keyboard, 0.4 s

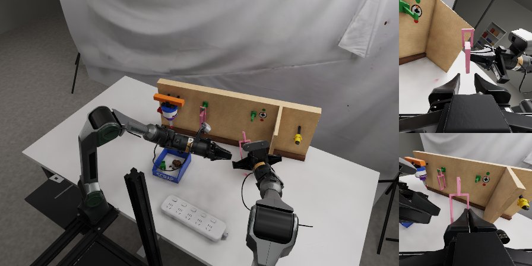R 187 815 728, -8 39 92, 99 -9 12, 3. L 99 829 730, 96 26 -11, 6 -56 -83, 31. Camera 1018, 0 70 71, 100 0 0

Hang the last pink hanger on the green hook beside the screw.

R> d1 x3 L> d39 f10 s4 l1
